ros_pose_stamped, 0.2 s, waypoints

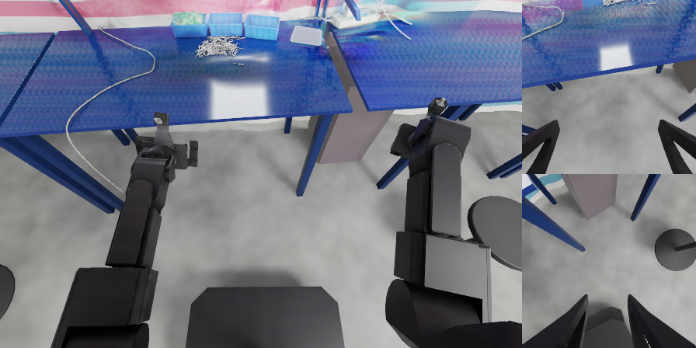R 569 -351 101, 43 -20 -88, -45 -89 -1, 40. L 616 252 77, 85 5 -52, -1 -99 -13, 99. Base. Camera 221 23 584, 50 -1 -86, -1 -100 1
right_pose: {position: {x: 0.5693, y: -0.3511, z: 0.1012}, orientation: {x: 0.944, y: -0.224, z: 0.239, w: 0.051}}
right_gripper: {position: 0.0400}
left_pose: {position: {x: 0.6157, y: 0.2524, z: 0.0766}, orientation: {x: -0.870, y: 0.037, z: -0.489, w: 0.051}}
left_gripper: {position: 0.0991}
base: {forward: 0.0000, left: 0.0000, turn_left: 0.000}

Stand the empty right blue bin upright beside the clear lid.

right_pose: {position: {x: 0.5693, y: -0.3511, z: 0.1012}, orientation: {x: 0.945, y: -0.219, z: 0.240, w: 0.050}}
right_gripper: {position: 0.0402}
base: {forward: 0.0142, left: 0.0001, turn_left: 0.003}
